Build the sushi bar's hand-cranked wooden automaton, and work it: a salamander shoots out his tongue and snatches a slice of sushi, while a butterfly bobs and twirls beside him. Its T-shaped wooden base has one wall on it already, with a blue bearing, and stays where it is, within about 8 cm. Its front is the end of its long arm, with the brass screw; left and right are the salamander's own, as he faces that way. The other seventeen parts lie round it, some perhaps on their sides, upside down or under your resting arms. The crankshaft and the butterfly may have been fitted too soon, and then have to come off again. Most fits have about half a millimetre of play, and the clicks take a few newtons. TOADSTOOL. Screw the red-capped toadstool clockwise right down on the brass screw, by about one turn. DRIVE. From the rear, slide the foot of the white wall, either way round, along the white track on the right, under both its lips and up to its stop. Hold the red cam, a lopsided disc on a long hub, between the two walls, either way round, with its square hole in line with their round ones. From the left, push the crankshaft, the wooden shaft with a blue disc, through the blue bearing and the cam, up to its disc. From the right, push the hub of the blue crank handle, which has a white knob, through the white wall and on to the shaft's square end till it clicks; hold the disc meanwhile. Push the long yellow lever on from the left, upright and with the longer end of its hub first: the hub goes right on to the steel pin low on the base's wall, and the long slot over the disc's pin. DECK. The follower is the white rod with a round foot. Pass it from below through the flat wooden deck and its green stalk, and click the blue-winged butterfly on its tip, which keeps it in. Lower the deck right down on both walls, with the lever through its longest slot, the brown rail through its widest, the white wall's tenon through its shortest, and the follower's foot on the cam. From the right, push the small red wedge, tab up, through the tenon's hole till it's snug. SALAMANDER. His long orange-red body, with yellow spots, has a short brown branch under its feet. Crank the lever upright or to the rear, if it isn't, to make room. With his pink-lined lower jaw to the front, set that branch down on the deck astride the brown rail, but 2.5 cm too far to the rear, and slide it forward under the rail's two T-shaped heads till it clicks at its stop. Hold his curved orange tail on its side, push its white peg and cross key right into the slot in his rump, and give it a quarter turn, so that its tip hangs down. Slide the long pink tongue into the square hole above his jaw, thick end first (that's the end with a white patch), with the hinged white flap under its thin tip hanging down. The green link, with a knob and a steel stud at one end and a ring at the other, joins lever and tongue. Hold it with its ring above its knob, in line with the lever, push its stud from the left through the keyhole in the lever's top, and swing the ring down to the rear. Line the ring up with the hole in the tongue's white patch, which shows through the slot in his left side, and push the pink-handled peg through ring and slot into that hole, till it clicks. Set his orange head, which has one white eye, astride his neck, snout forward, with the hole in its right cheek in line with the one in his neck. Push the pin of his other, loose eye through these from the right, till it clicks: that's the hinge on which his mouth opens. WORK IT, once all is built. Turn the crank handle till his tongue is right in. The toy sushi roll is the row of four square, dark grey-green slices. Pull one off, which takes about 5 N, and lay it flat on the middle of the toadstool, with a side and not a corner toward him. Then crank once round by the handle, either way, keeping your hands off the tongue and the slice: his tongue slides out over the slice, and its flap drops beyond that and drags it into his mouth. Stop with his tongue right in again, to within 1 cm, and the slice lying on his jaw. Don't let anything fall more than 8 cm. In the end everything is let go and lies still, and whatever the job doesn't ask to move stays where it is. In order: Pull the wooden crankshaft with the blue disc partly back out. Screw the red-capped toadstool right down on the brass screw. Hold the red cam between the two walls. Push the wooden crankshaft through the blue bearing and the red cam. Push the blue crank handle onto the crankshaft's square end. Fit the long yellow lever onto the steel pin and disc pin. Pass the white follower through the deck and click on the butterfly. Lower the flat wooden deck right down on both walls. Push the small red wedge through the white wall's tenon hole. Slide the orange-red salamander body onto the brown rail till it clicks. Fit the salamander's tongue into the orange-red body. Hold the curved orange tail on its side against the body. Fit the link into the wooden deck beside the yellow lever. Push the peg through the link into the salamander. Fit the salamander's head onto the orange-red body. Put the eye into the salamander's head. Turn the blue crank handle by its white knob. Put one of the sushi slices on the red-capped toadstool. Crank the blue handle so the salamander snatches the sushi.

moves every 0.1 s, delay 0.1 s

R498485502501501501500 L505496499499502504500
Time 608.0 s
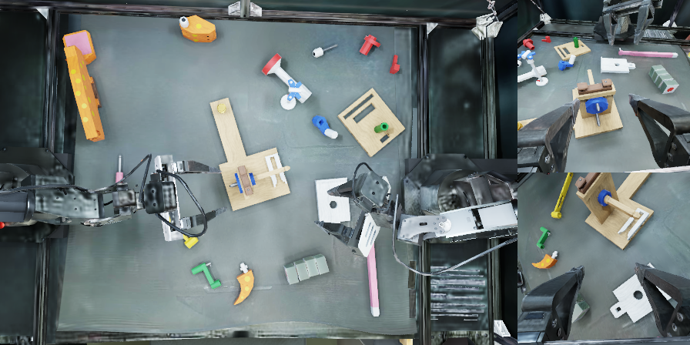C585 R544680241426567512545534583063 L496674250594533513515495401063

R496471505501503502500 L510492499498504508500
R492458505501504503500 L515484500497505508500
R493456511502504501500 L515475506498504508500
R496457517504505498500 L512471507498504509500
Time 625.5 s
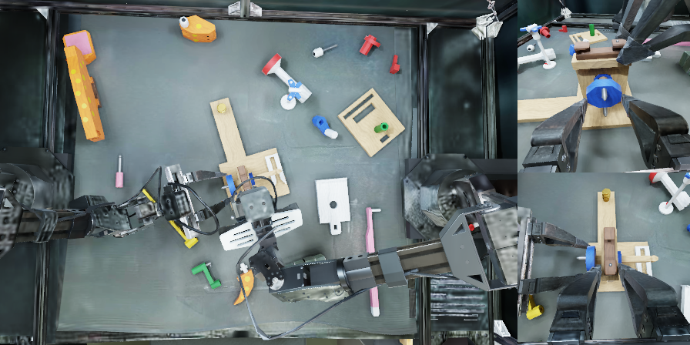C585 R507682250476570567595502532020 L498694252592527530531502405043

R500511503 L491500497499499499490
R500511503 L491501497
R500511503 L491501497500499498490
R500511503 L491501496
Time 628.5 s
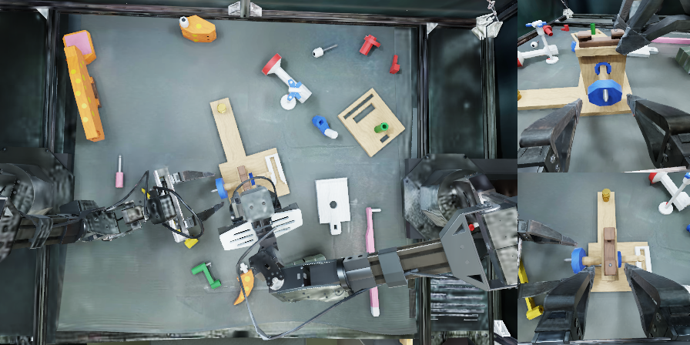C585 R508682250477570568595501531036 L491694251591526531532501405057

R501488487 L490495494
R500486488 L492495494
R499486489 L492495495
R499486489 L492495494
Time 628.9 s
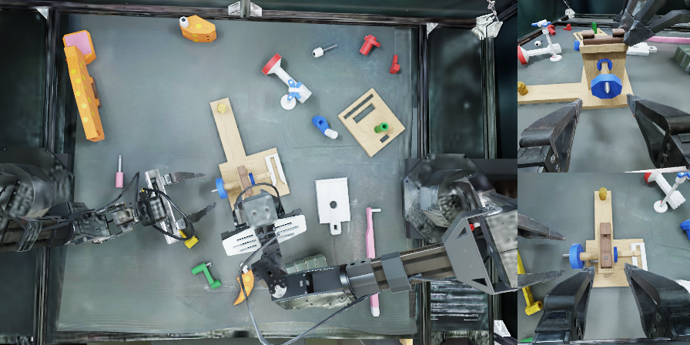C585 R509680248478570568595500530036 L488693250591525531532501405057

R499486488 L493496494
R499486489 L493496495
R499486488 L492496495
R499487490 L494496494
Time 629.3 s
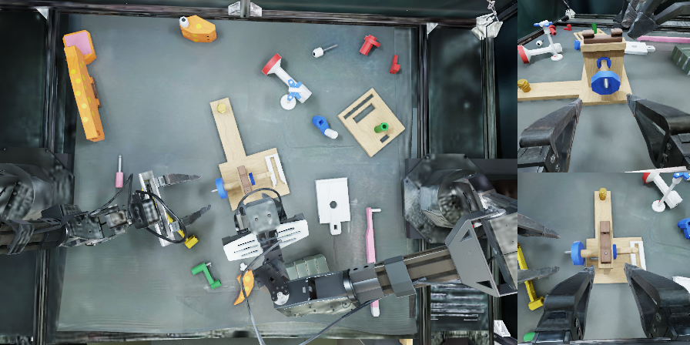C585 R510678246478570568595500530036 L485692249592525531532501405057

R498489492 L497498496
R498491494 L498498497
R498492496 L499499498
R497493495 L499498498
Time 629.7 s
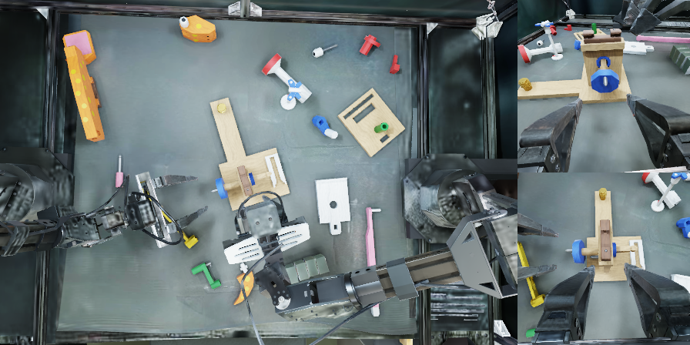C585 R510677245478570568595501530036 L484692248592525531532501405057

R498493495 L500498497
R498495496 L500499498
R499496497
R499498499
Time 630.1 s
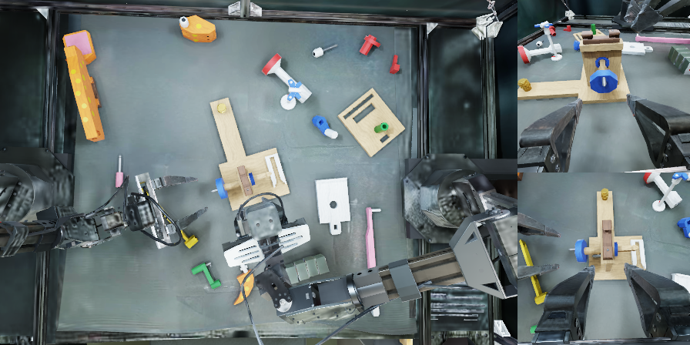C585 R509675244477570567595502531036 L484692248592525531532501405057

hold
hold
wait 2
R500489512498500494527
R500478525496499489527
